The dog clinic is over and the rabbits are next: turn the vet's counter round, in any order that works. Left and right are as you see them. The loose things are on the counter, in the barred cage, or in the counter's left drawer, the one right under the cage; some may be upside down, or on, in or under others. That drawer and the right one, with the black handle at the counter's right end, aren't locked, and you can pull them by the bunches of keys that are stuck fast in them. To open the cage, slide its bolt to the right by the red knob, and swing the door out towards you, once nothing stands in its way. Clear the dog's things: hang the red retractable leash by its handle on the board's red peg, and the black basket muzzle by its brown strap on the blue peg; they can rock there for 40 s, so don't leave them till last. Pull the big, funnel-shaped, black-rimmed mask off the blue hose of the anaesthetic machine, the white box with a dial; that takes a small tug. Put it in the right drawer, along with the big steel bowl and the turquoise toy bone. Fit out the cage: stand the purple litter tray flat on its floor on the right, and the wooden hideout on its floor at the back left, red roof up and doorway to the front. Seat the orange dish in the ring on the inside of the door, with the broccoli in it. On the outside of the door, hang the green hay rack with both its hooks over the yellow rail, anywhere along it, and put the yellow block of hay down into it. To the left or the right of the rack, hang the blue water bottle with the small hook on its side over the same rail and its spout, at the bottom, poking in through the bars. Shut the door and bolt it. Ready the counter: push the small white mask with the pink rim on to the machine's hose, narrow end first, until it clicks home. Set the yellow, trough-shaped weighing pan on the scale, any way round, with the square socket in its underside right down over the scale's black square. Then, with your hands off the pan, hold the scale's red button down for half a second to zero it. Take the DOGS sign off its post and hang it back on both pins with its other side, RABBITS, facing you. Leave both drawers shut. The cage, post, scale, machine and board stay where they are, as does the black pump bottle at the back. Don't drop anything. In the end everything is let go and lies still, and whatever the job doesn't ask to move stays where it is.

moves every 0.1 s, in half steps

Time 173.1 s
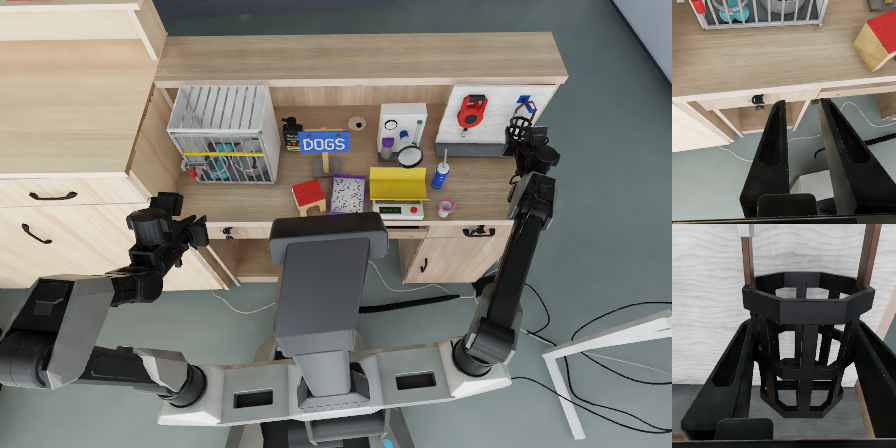C563 R632715441501502600600500499052 L419684350510555583600496491019

R498508502
R498504500
hold
hold
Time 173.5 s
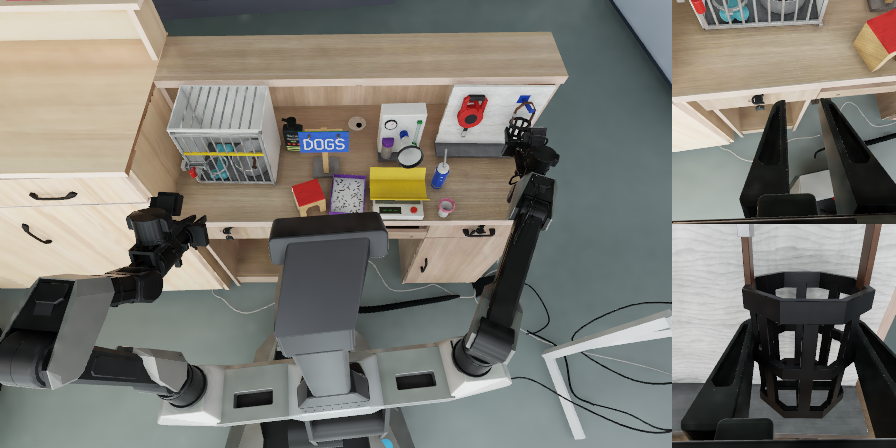C563 R632715441501502600600500499052 L419684350510555583600496491019

R498502502500498500518
R498502502500498500518
R498500500500500500514
hold
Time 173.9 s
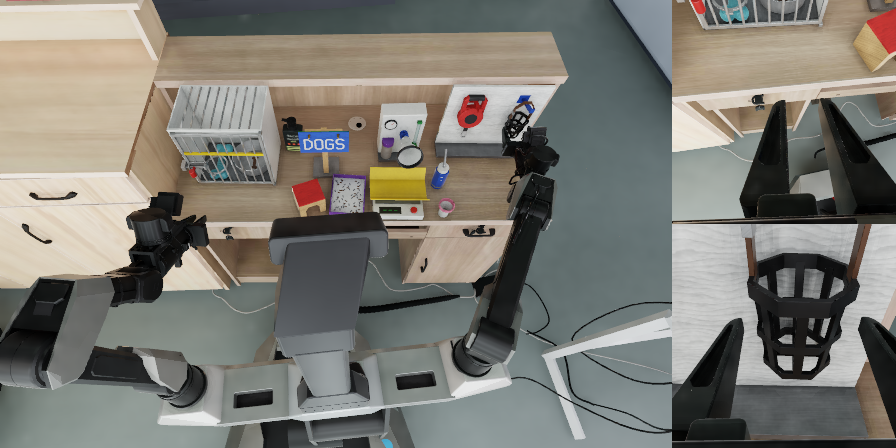C563 R631715441500502600600500500068 L419684350510555583600496491019

hold
hold
hold
R502500478
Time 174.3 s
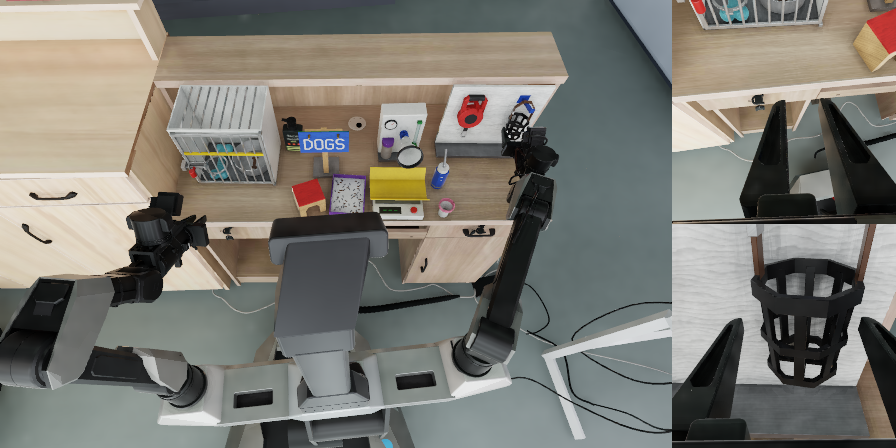C563 R631716441500502600600500500068 L419684350510555583600496491019

R502500456
R501500436498500500500
R506494426496502500500
R508490450
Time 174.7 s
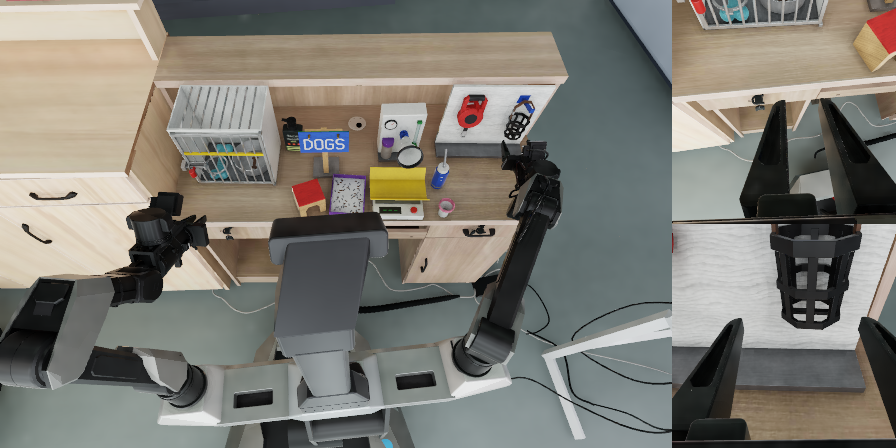C563 R630718429500505600600500500068 L419684350510555583600496491019

R500498454492500499500
R489508443488500499500
R489512441486502501500
R489514441482502501500
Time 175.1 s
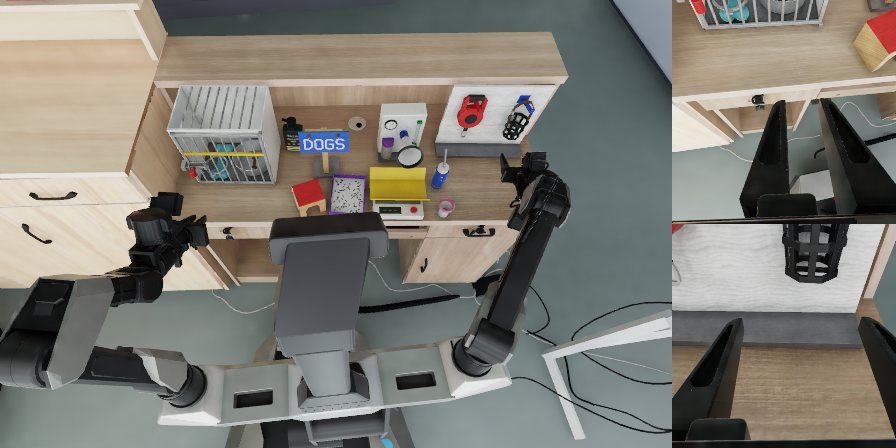C563 R627721419500514599600500500068 L419684350510555583600496491019

R483518436478500500500
R481518436478500502500
R481520436478502502500
R481522436478502502500
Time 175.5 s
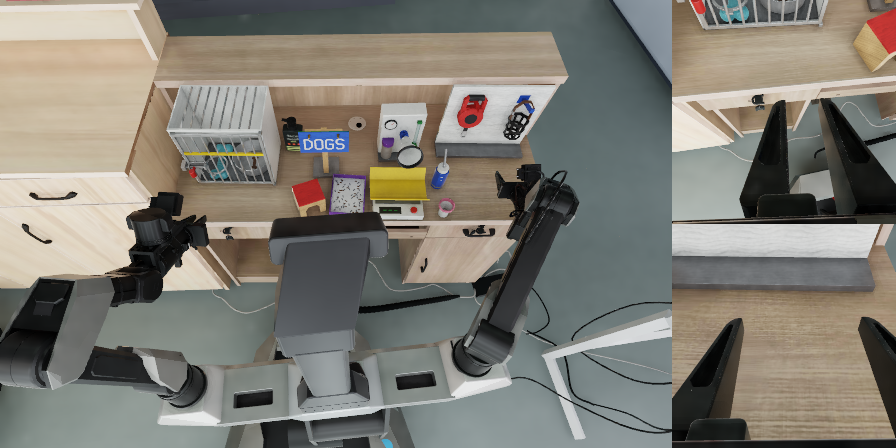C563 R623726407499529596600501500068 L419684350510555583600496491019

R481522438478502502500
R483524436476502502500
R483526434476502500500
R483526436478502500500
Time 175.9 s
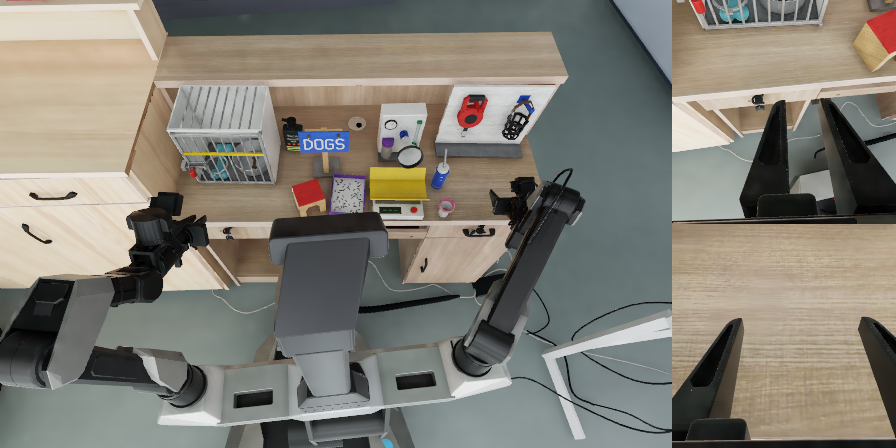C563 R619732396499543590600501500068 L419684350510555583600496491019

R483530438476502502500
R483536438474502502500
R485534441476502500500
R485540441476502500500
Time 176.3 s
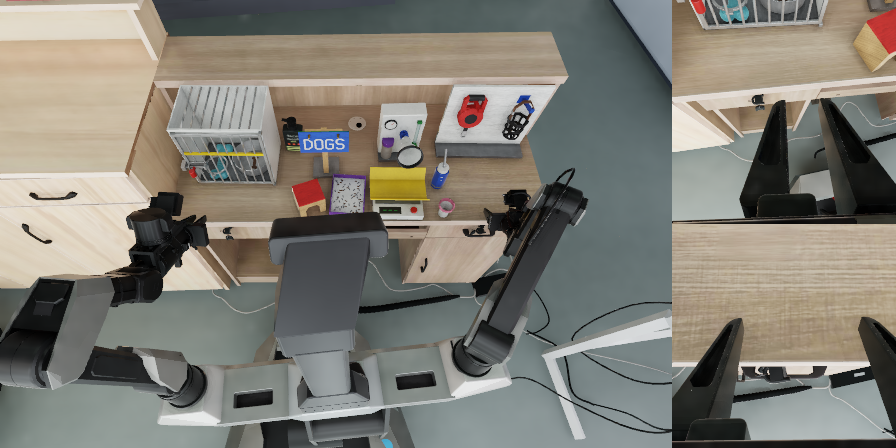C563 R614739383499559581600501500068 L419684350510555583600496491019

R486542445476502500500
R488540451478500500500
R493528465484500501500
R496526472486502501500
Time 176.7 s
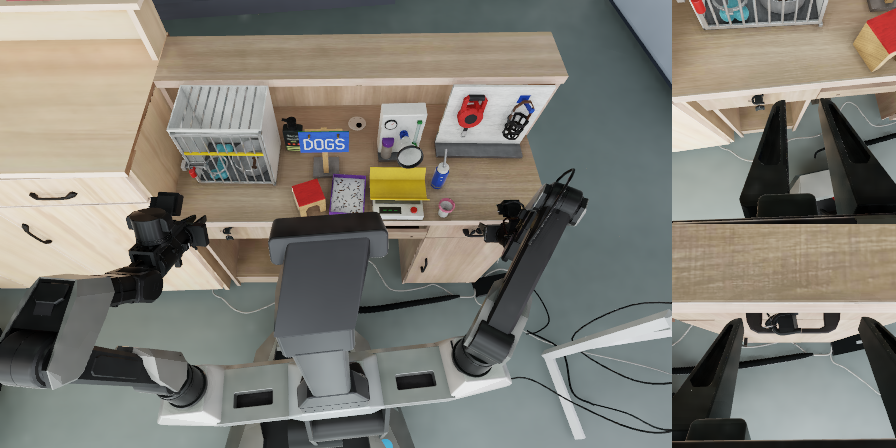C563 R612746375499569573600501500068 L419684350510555583600496491019

R498524476488502499500
R496524478490502499500
R496520480490500501500
R495518484492500501500
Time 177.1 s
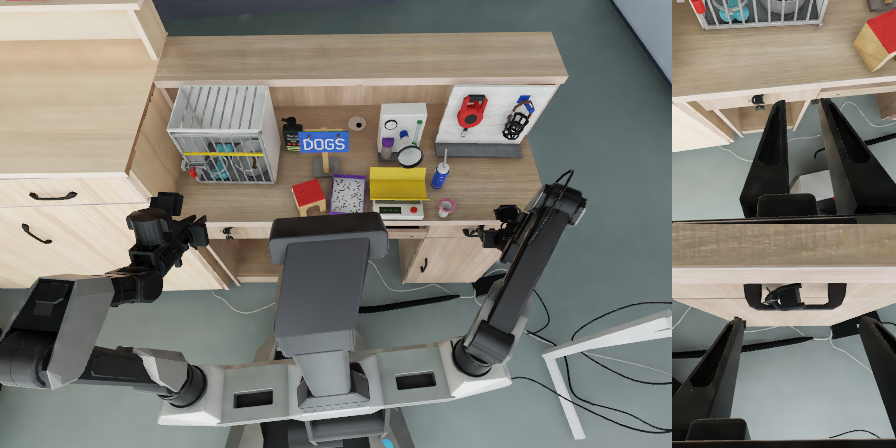C563 R611749372500573568600500500068 L419684350510555583600496491019

R497514488494502500500
R499514488494502500500
R497512488494500500500
R497512488494500500500
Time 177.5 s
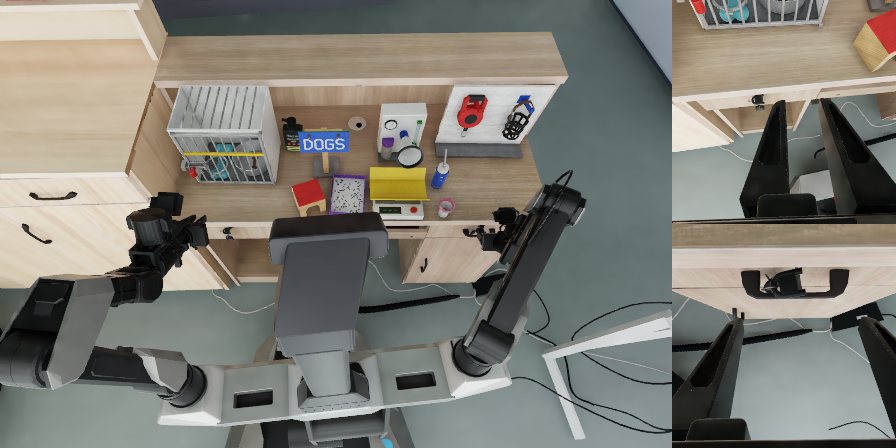C563 R611751370501575566600499499068 L419684350510555583600496491019

R497510490
R498506494
R498502496
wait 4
R499520518
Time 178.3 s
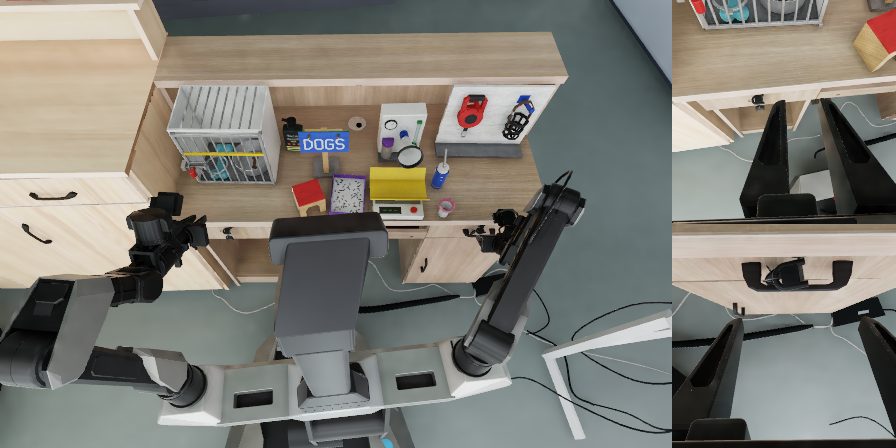C563 R611753369501577564600500499068 L419684350510555583600496491019

R495540536
R492554546
R490558543
R495552536
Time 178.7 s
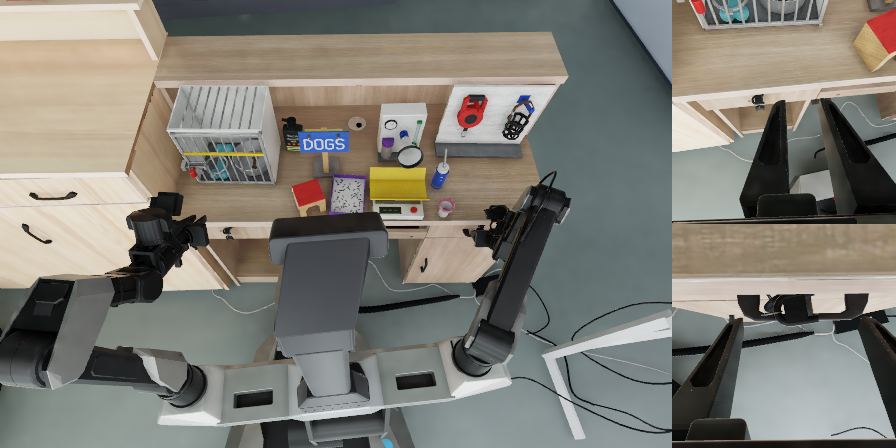C563 R610761377501577564600499499068 L419684350510555583600496491019

R496544530
R499526516500500502460
R498512506500500502460
R500502500500500502460
